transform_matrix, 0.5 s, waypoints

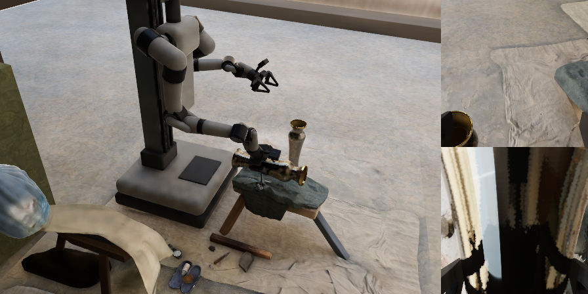R 483 -69 360, 45 37 -81, -6 -90 -44, 73. L 376 315 540, 93 -20 -32, -20 -98 3, 89. Base. Camera 799 -1383 1372, -31 76 -56, 93 38 0
right matrix: 0.891 -0.063 0.449 0.483 -0.249 -0.896 0.368 -0.069 0.379 -0.440 -0.814 0.360; gripper: 0.073
left matrix: 0.317 -0.199 0.927 0.376 -0.033 -0.979 -0.199 0.315 0.948 0.033 -0.317 0.540; gripper: 0.089
base: 0.000 0.000 0.000

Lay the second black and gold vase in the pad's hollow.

right matrix: 0.891 -0.063 0.449 0.482 -0.249 -0.896 0.368 -0.042 0.379 -0.440 -0.814 0.350; gripper: 0.033
left matrix: 0.317 -0.199 0.927 0.376 -0.033 -0.979 -0.199 0.314 0.948 0.033 -0.317 0.542; gripper: 0.090
